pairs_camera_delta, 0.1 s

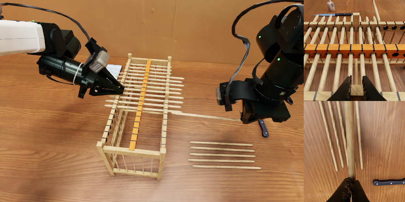R 238 44 426, -1 62 78, 12 -78 62, 5. L -92 -33 472, 90 36 26, -11 75 -65, 12. Camera 523, 2 -66 -75

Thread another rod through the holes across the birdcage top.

R: position x=-3 y=+4 z=-4 rotation rx=+0.4 ry=+0.4 rz=+0.2 grip=-5 | L: position x=+0 y=+3 z=+5 rotation rx=-0.9 ry=-0.1 rz=+0.5 grip=-12
